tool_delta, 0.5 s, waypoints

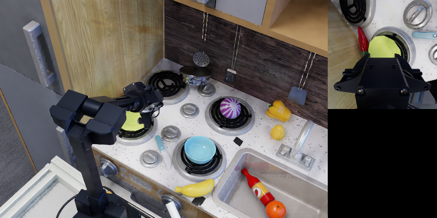R -58 782 663, -16 85 51, 21 53 -82, 41. Camera 874, 0 76 65, 100 0 0

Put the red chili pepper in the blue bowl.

R527422552464486492501
